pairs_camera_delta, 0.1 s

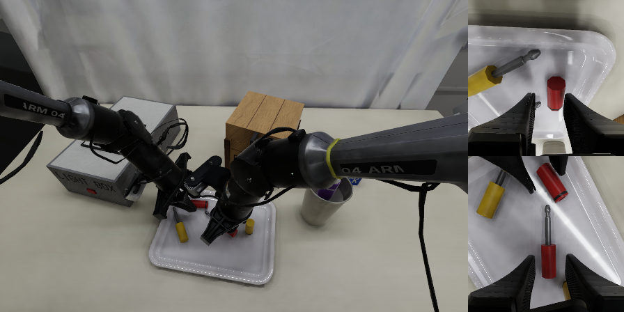R -15 129 476, -23 54 81, 61 -57 55, 30. L -97 103 525, 46 67 58, 16 -71 69, 28. Camera 492, 1 -68 -73

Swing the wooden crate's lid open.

R: position x=+47 y=-45 z=-29 rotation rx=-1.5 ry=+0.6 rz=+4.2 grip=+11 | L: position x=-2 y=-20 z=-25 rotation rx=+9.5 ry=+5.1 rz=+13.1 grip=-1
